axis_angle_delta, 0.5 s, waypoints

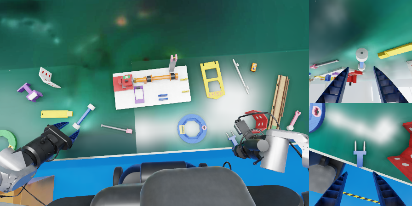R 134 -338 65, 4 1 -100, 38 -92 1, 56. L 257 367 61, 48 -38 -79, 62 79 -1, 53. Camera 184 21 1071, 15 -1 -99, -6 -100 0

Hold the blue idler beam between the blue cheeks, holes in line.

right position: 0.0 0.0 0.0; gripper: 5.7
left position: 1.0 -1.5 2.1; rotation: -0.36 0.06 0.93 33.8; gripper: 5.3
